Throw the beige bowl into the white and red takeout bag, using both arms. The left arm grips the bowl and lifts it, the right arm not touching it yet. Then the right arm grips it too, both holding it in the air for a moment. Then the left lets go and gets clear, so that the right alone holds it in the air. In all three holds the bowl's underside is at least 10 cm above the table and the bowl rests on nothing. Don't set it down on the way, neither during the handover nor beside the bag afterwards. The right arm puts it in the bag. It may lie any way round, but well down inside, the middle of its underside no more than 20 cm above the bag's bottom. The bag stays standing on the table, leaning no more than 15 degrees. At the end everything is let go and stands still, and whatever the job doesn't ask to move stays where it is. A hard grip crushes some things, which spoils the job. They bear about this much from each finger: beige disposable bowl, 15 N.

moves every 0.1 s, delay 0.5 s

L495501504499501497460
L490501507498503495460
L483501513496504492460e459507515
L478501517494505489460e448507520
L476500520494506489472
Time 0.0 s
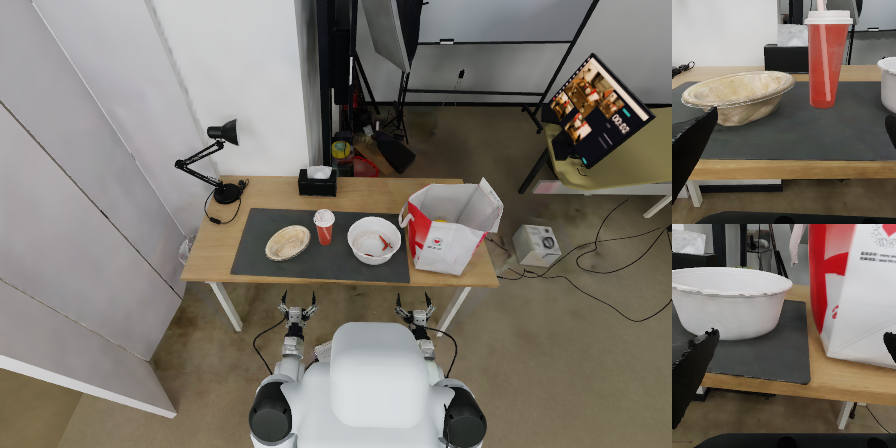C551 R573763386501499600600492499102e578763219 L468762386502501600600505498101e462762220

L474501521493506488485
L472502521492505488500e467508528
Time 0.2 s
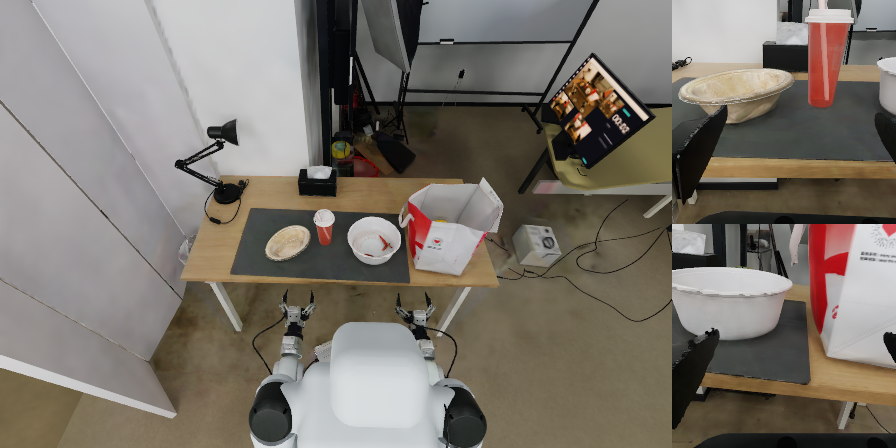C551 R573763386501499600600492499102e578763219 L466762387504503600600500496072e458763222

L471501521492504488500e465505530
L472502521491504488500
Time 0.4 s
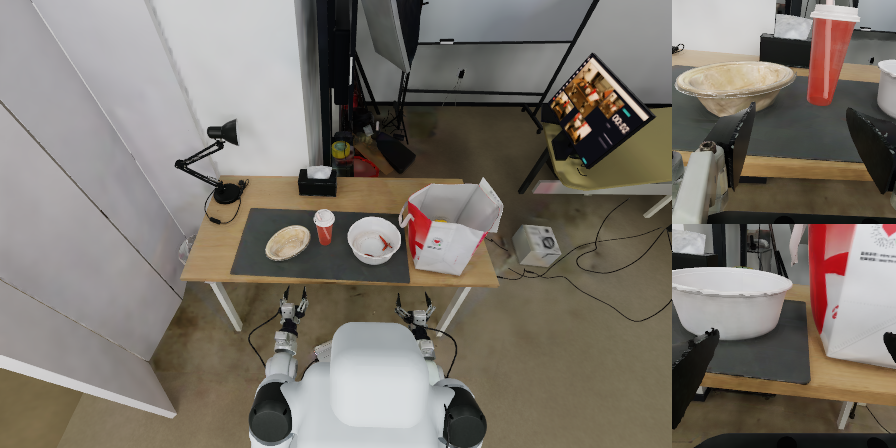C551 R573763386501499600600492499102e578763219 L462763390509508599599490492047e451764226

L473502522490505488500
L472502523490504488500e463498535
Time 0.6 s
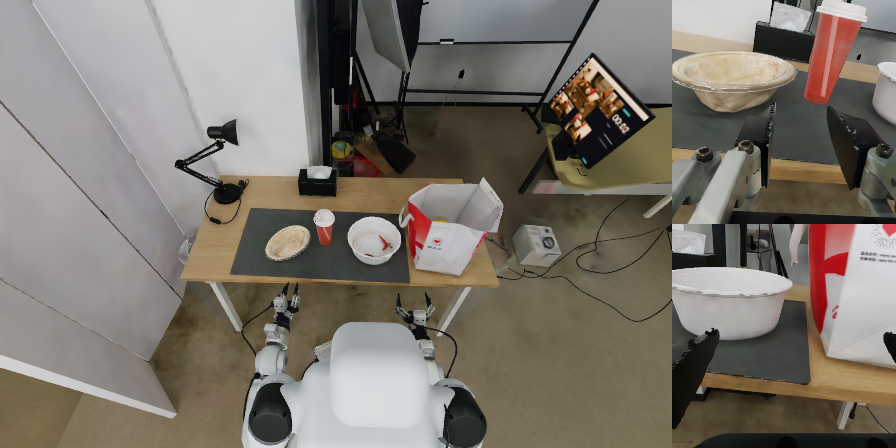C551 R573763386501499600600492499102e578763219 L458764394515513598597480488033e443766231

L472502523489503488500e459492534
L473505521488503489500
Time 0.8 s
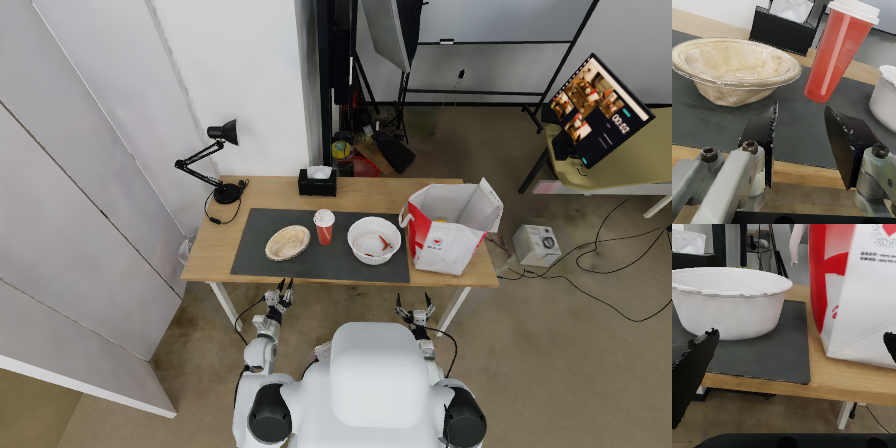C551 R573763386501499600600492499102e578763219 L453764398520517596594469486033e438768237

L473503522488503488500
L474504522487502488500e439459527
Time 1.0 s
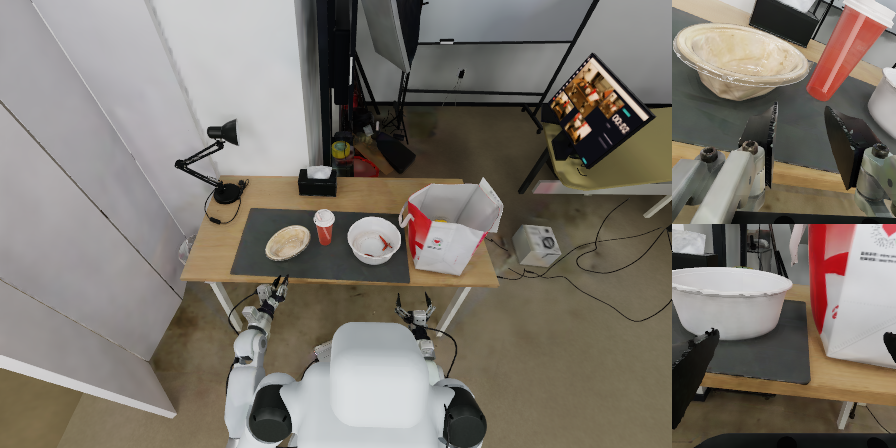C551 R573763386501499600600492499102e578763219 L448765402526523594590459485033e431768244

L474508521486502490500e440451527
L477509520485502490500
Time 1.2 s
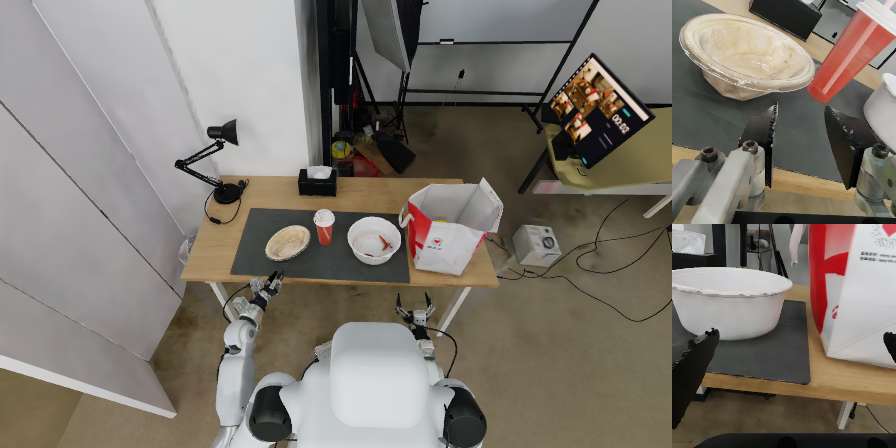C551 R573763386501499600600492499102e578763219 L443765407531528591585449486033e425768252

L476508520485501491500
L478507519485500492500e462444532
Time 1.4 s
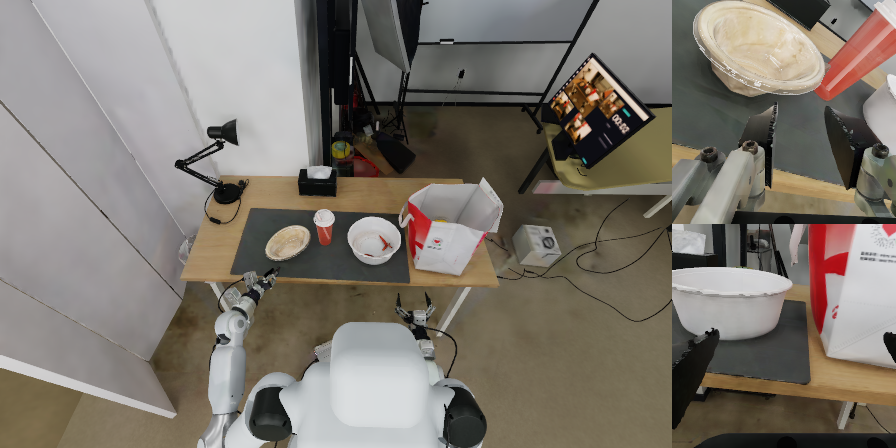C551 R573763386501499600600492499102e578763219 L439764411537532587579440489033e415763258

L480508517487500494500e469445530
L484506512491499497500
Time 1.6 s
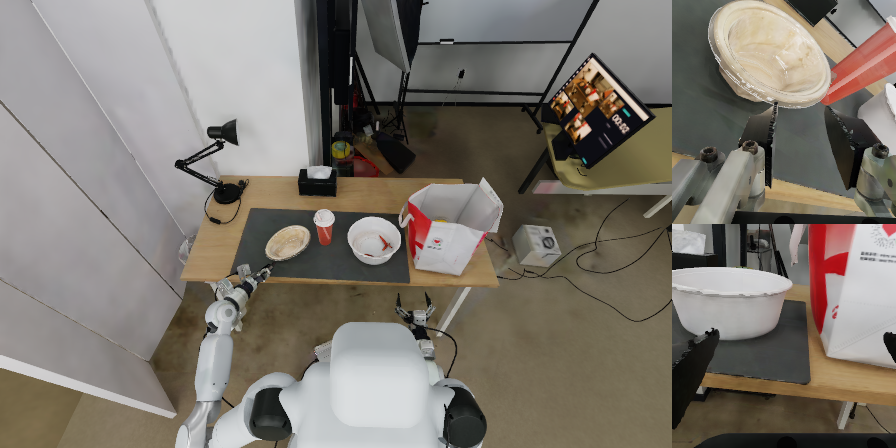C551 R573763386501499600600492499102e578763219 L435765415542538583573432493033e403754265

L488506509492499497500
L492503509492500496500e488465520
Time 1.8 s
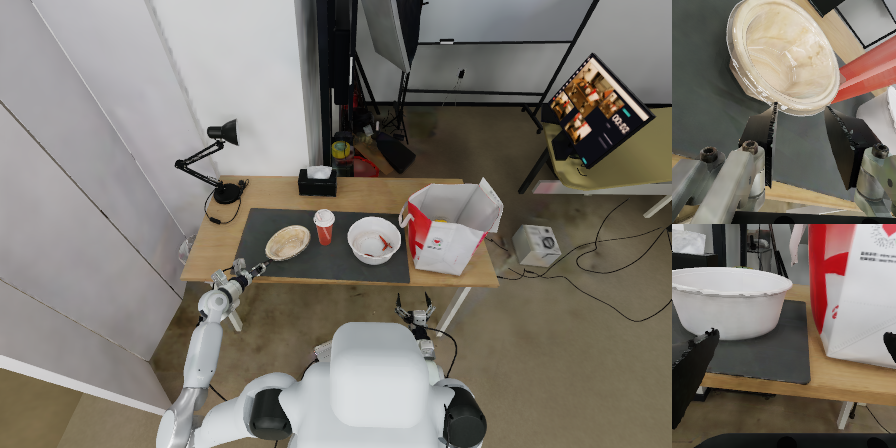C551 R573763386501499600600492499102e578763219 L431765419546543578568426500033e394744271

L489502509494500497500e489464519
L492502505497499499500
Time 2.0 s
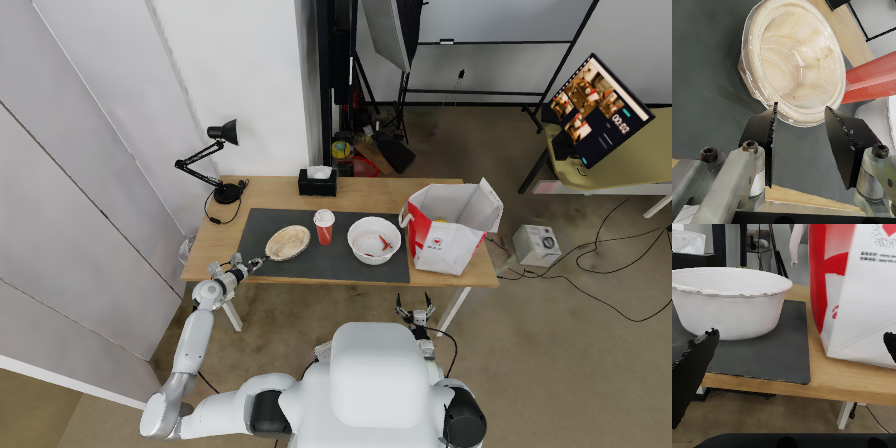C551 R573763386501499600600492499102e578763219 L428766423549548573564423507033e389734277

L494503504496499499500
L496501505496500498500
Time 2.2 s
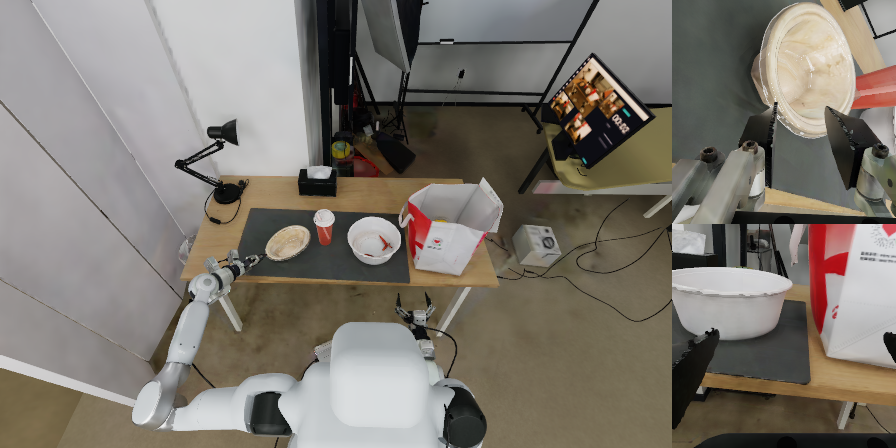C551 R573763386501499600600492499102e578763219 L427768424550551570562422512033e386727282

L493500506496500499500
L493501505495500499500
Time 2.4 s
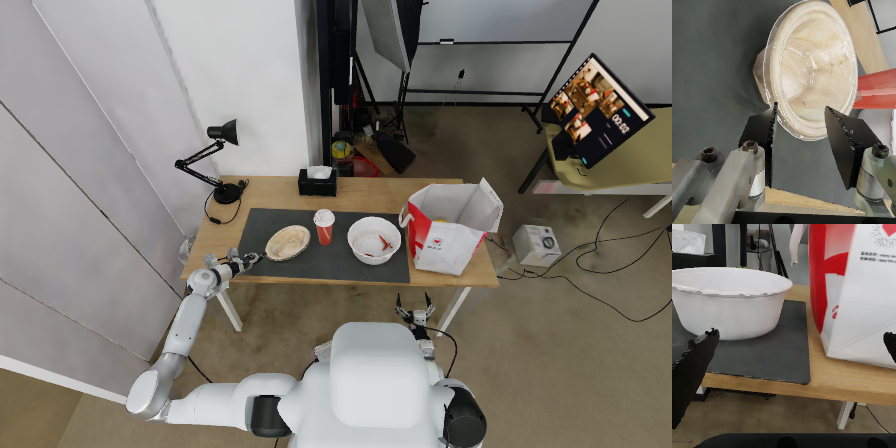C551 R573763386501499600600492499102e578763219 L425767426552553567560421516033e384721285

L493500506495499499500
L494499504
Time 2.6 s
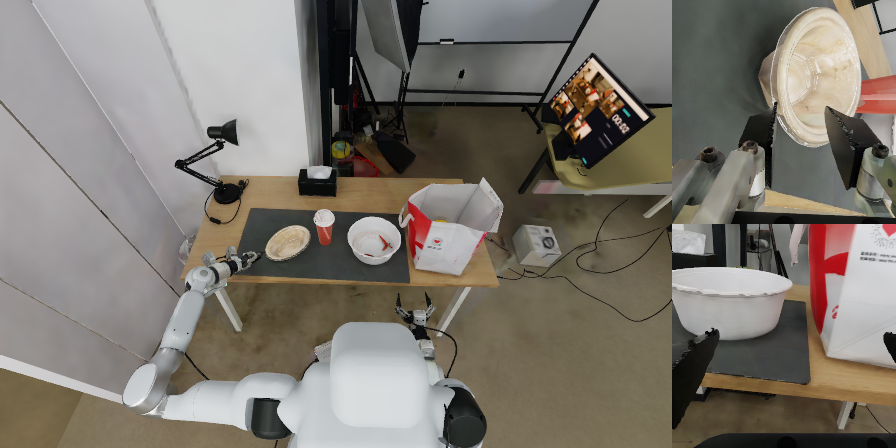C551 R573763386501499600600492499102e578763219 L425768427552554566558421518033e383718287

L497499501
hold
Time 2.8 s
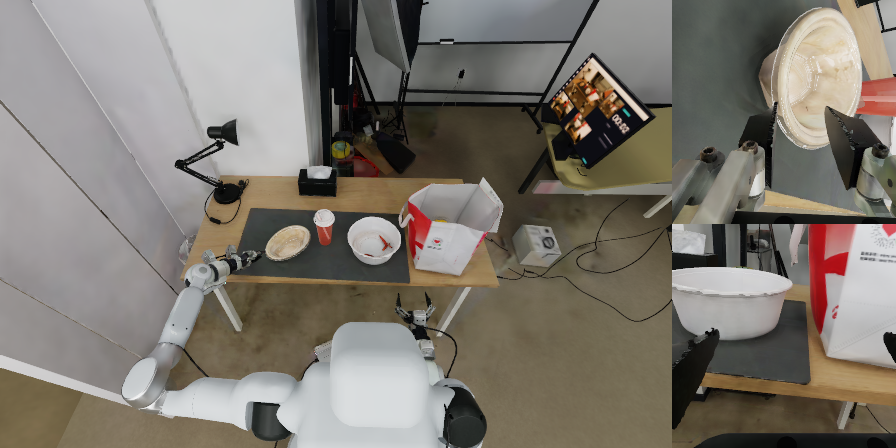C551 R573763386501499600600492499102e578763219 L424769428553555564557421521033e382713290

hold
hold
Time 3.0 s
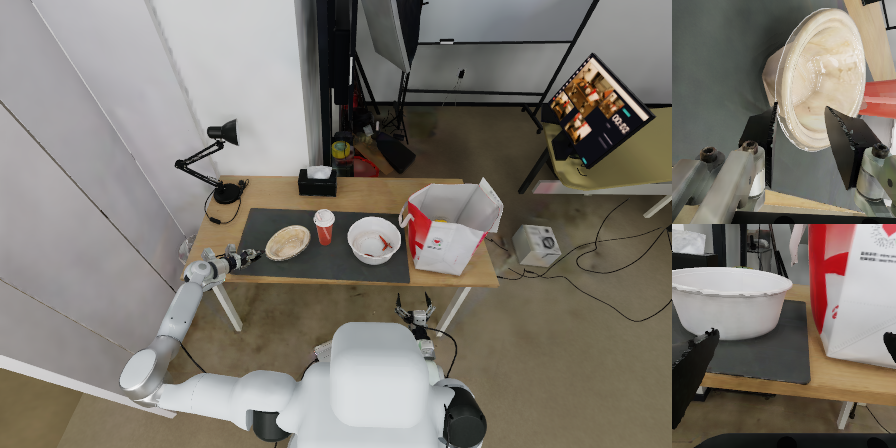C551 R573763386501499600600492499102e578763219 L423769429553557563556421524033e382709293

L502502499497499498500
L505505499494498497500
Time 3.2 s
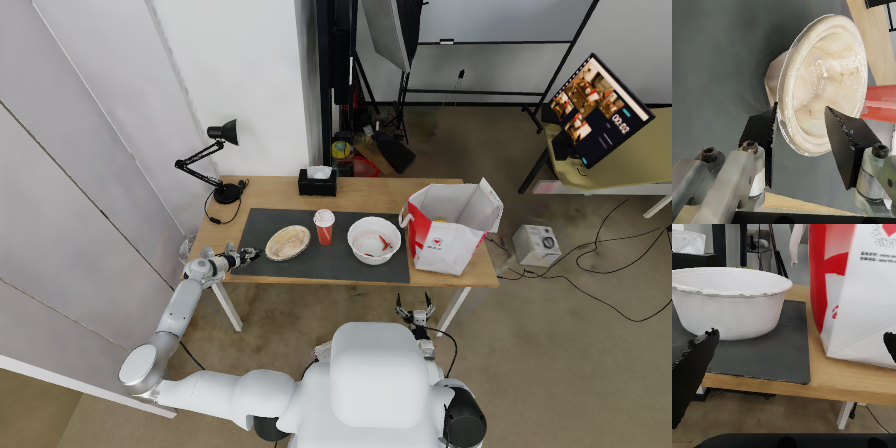C551 R573763386501499600600492499102e578763219 L422769429553558562557421525033e382707294

L510510499490497497500
L516513500487496496500
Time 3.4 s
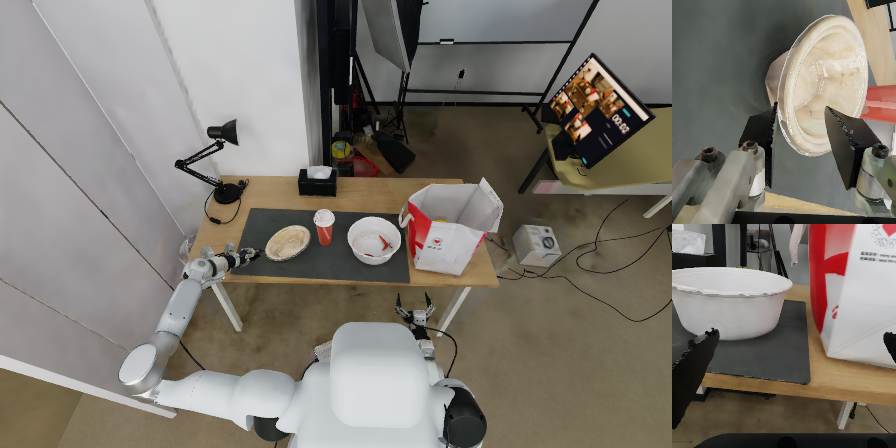C551 R573763386501499600600492499102e578763219 L422768429553558562557421525033e382707294

L518515504490496496500
L514514507494497498500
L510512505495498499500
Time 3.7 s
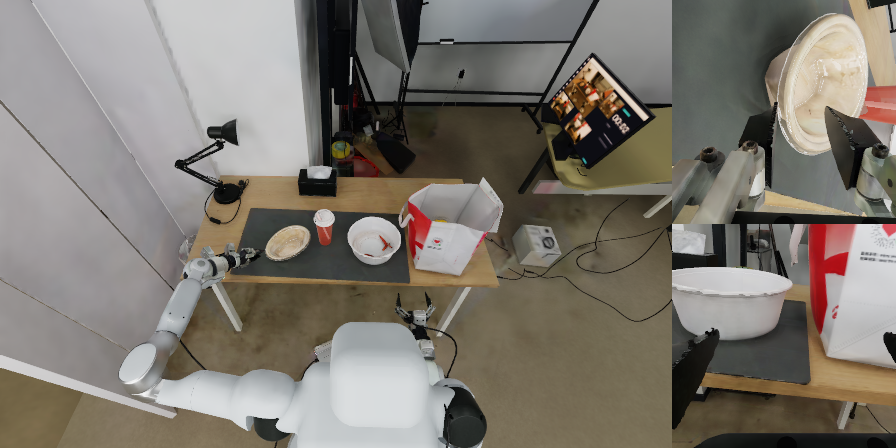C551 R573763386501499600600492499102e578763219 L423769429553559561554421529033e382707295

L507508506
L506507506
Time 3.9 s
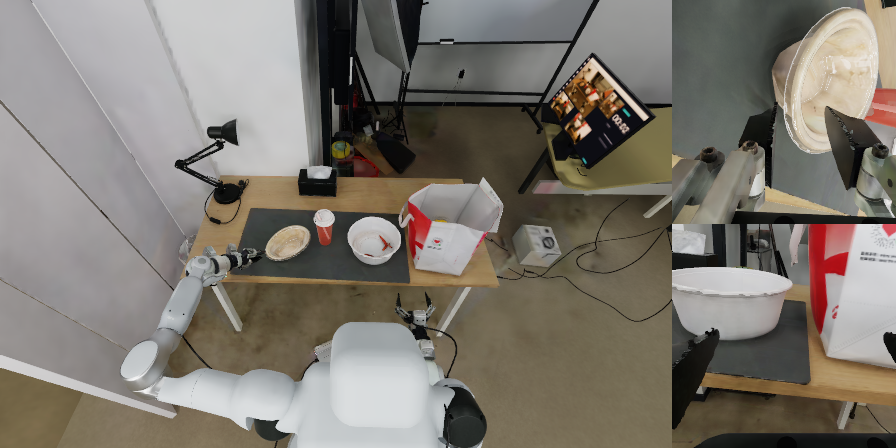C551 R573763386501499600600492499102e578763219 L426772429553563556551423539033e383707297

L505508505
L505508504
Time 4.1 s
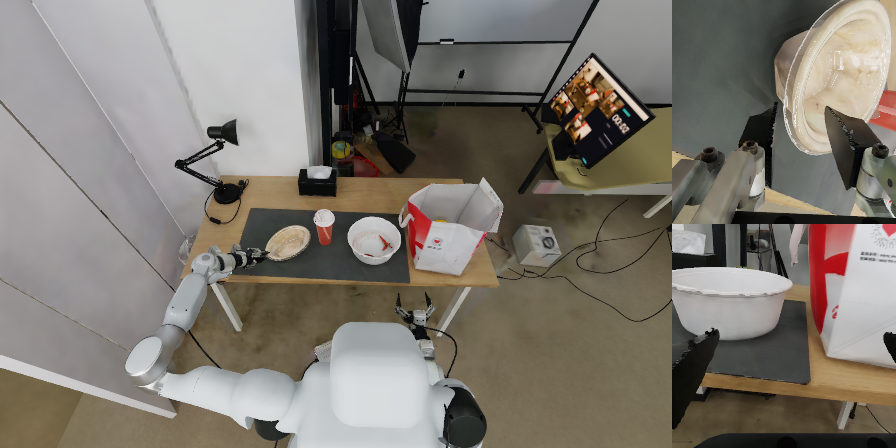C551 R573763386501499600600492499102e578763219 L429775430553565554548424544033e383708300

L504507503
L504506503499500500500
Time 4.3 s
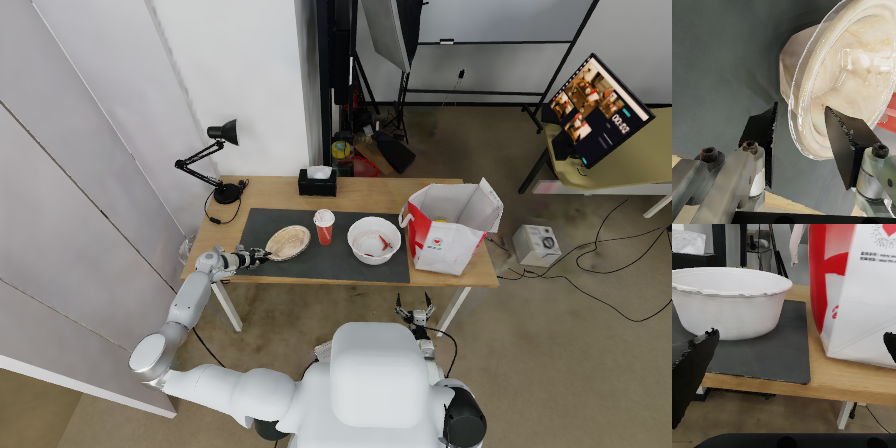C551 R573763386501499600600492499102e578763219 L431776431553566554548425546033e384710302

L503506503
L504506503
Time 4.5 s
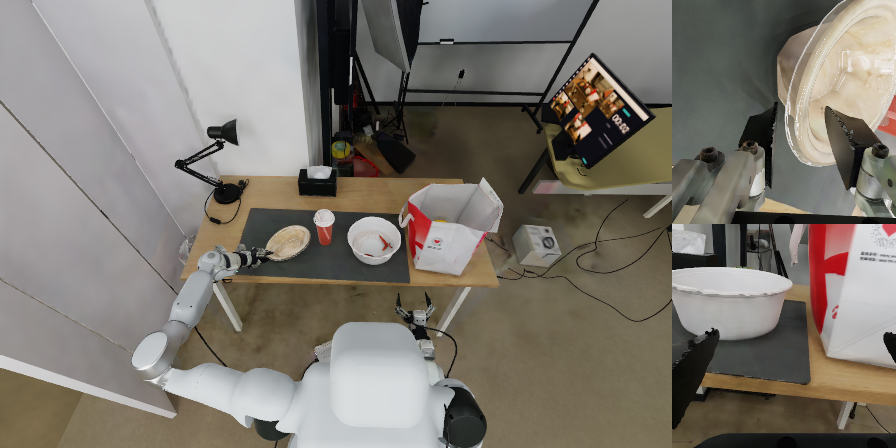C551 R573763386501499600600492499102e578763219 L432778432553566554548425545033e385710303

L502504502500499500476
L501503501500500500476
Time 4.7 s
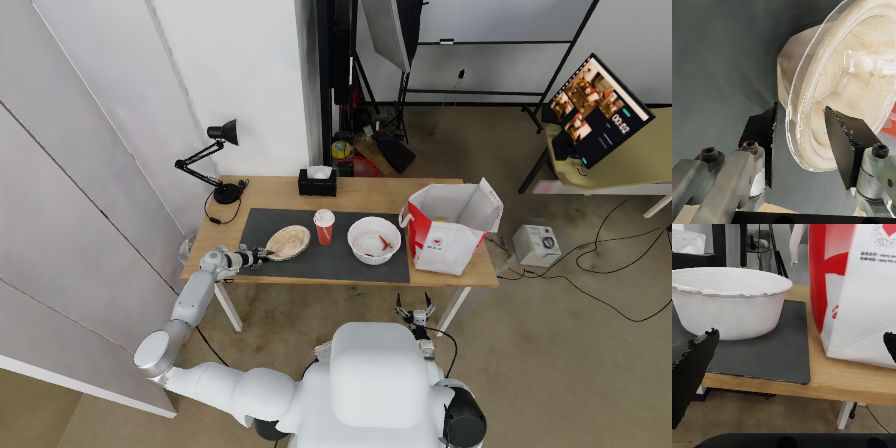C551 R573763386501499600600492499102e578763219 L433779433553566554548425546033e385711304

L501502499499500500484e501506500
Le501506500
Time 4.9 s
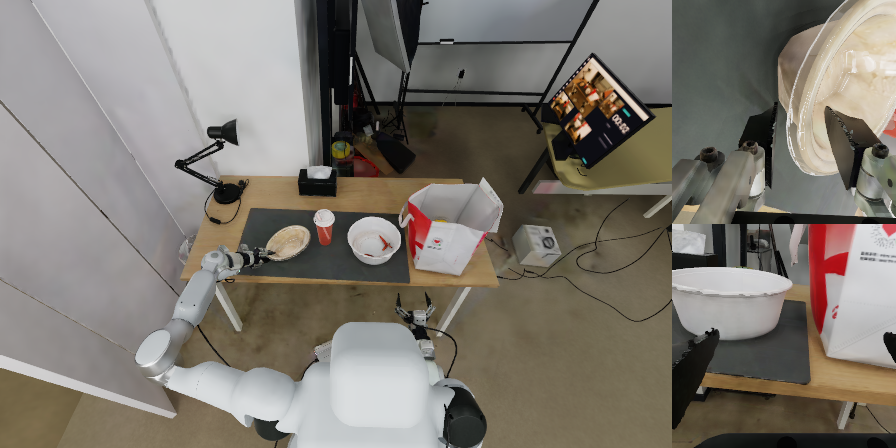C551 R573763386501499600600492499102e578763219 L433780434553566553548425546033e385711305

L502501500
L502502500
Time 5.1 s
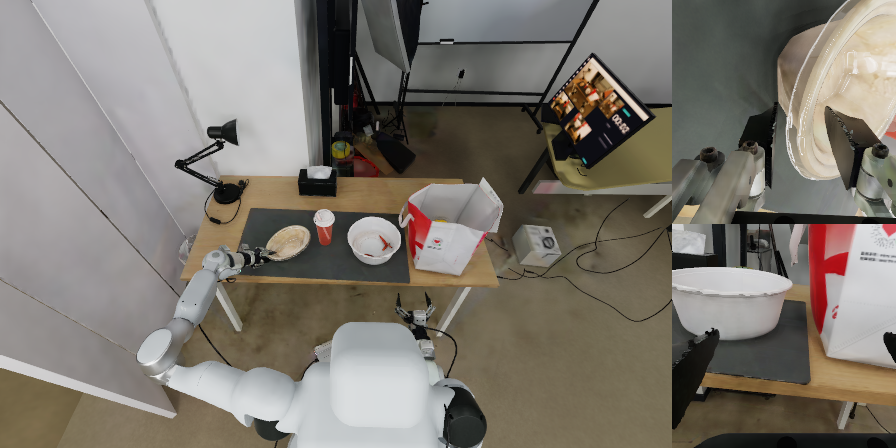C551 R573763386501499600600492499102e578763219 L434780434552566554547425546025e386712305

L502501500
hold
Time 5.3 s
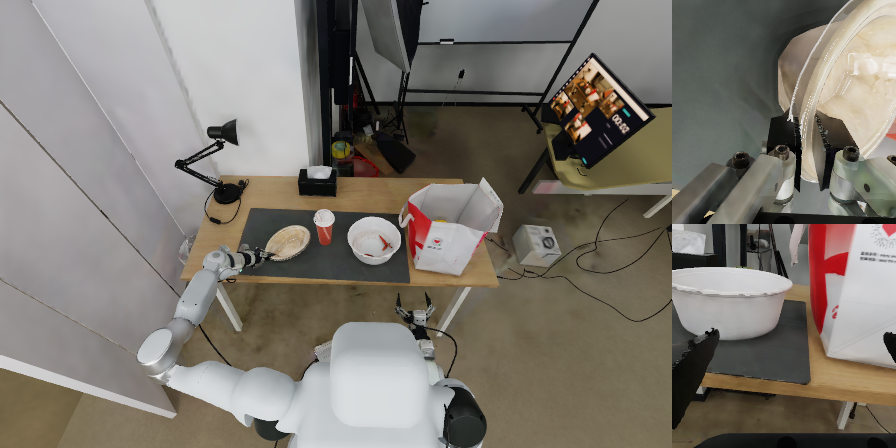C551 R573763386501499600600492499102e578763219 L433780434552566553547425547010e386713305

hold
hold
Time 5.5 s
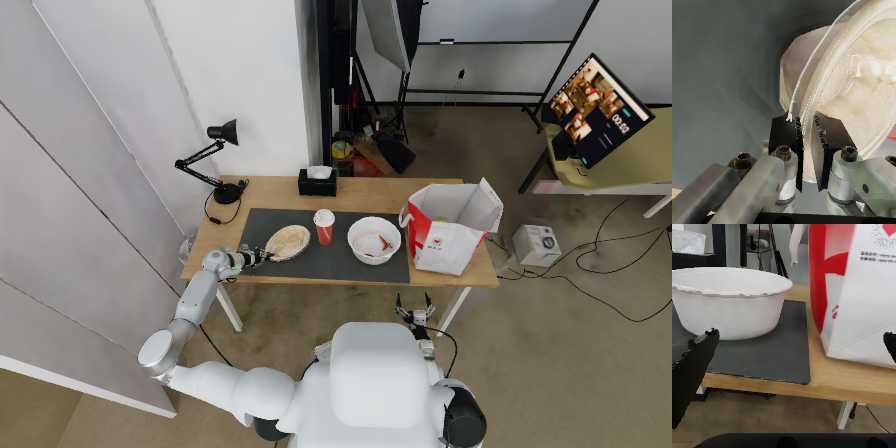C551 R573763386501499600600492499102e578763219 L434780434552566553547425547010e386713305

hold
R500497502499499500460 L498494494502502501500
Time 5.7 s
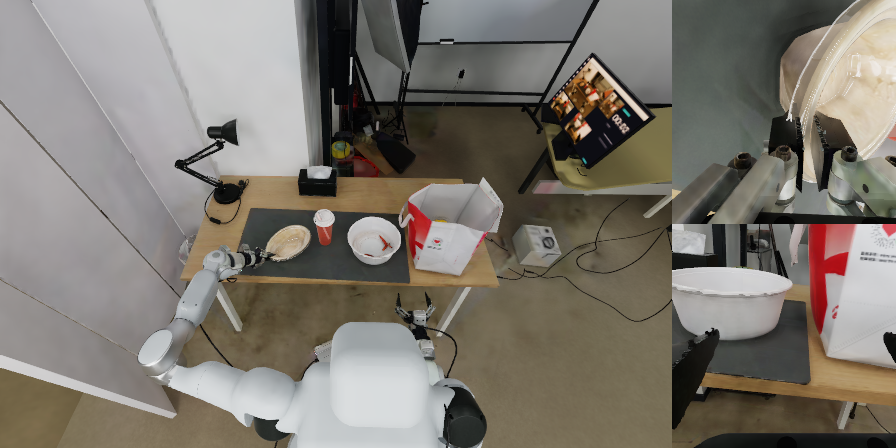C551 R573763386501499600600492499102e578763219 L434780434553566553547425547010e386713305

R499494504499498501460 L497487488505504501500
R499488506500498501460e532501508 L497476482507506502500
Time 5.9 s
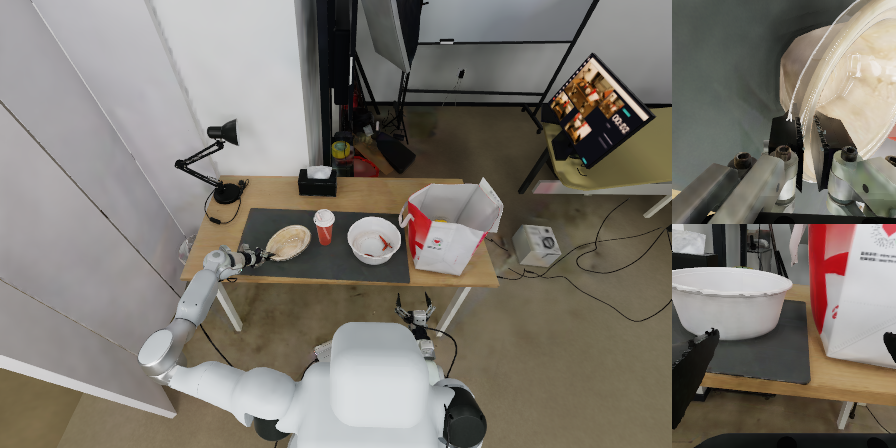C551 R573763386501499600600492499102e578763219 L434780434552566553547425547010e386713305

R499489506499498501460e541500510 L499470479509507502500
R496491504499497500471 L501475485507506501500
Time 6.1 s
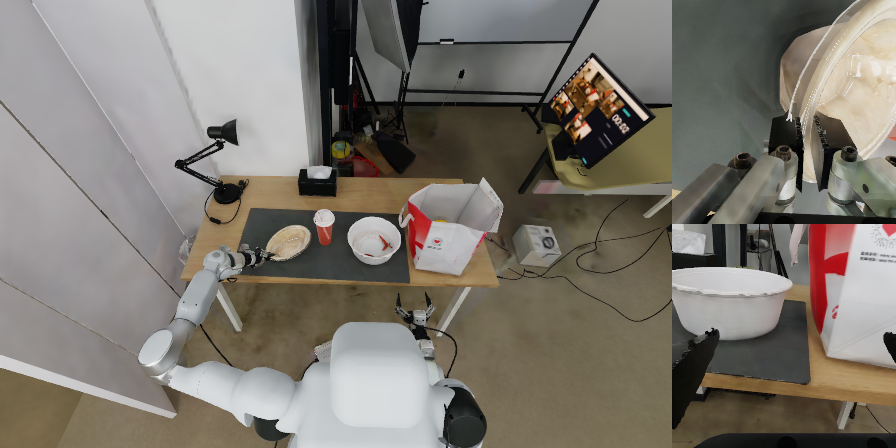C551 R573763386501499600600492499102e578763219 L434780434552566553547425547010e386713305

R497490504499498500483 L505478484507506502500
R499489506499498501495e527500511 L510472483510507502500
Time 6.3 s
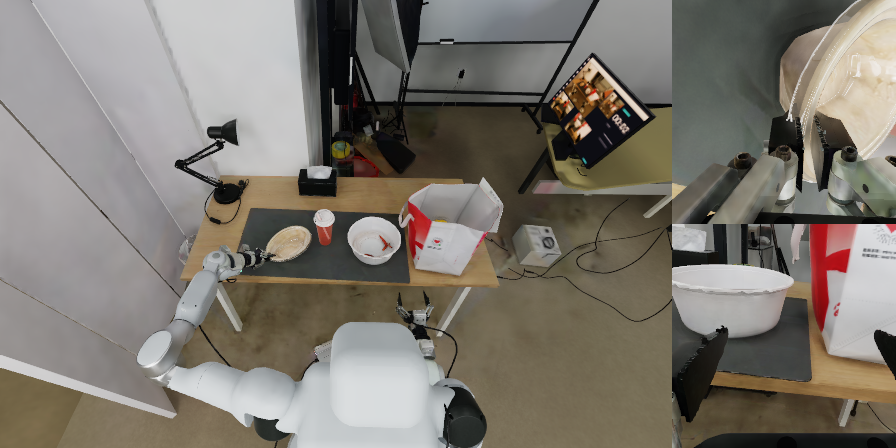C551 R573762387499500600600493501073e581763220 L433779432553565554549424543010e385712302

R499487507500497501500e531499513 L510468482510507503500
R496487507499496500500 L516470484510508503500
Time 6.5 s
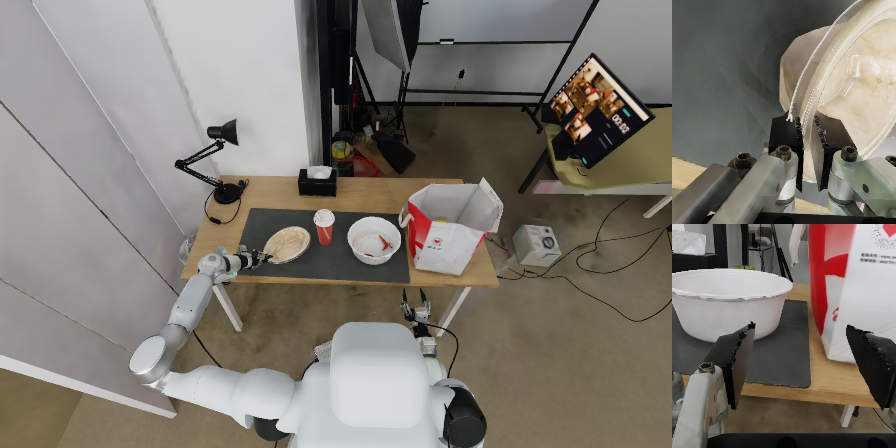C551 R573760388498501600600494502049e586763221 L432773428555563555553423536010e383709298

R498486507498497501500 L521469487511508503500
R499483508499497501500 L522471488510507502500
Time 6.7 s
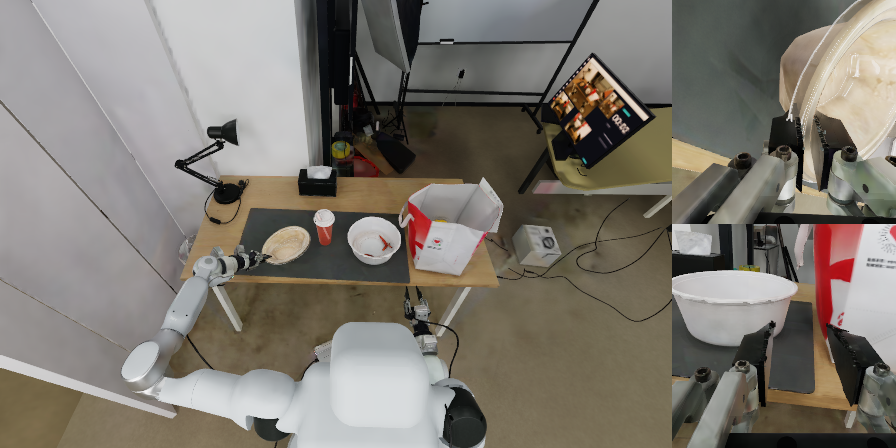C551 R573759389497503600600495503033e591763223 L433769424556561556555422530010e382706294

R498480510498496501500e516506520 L527471491510507502500
R498477512497495501500e518508526 L532471495511507503500
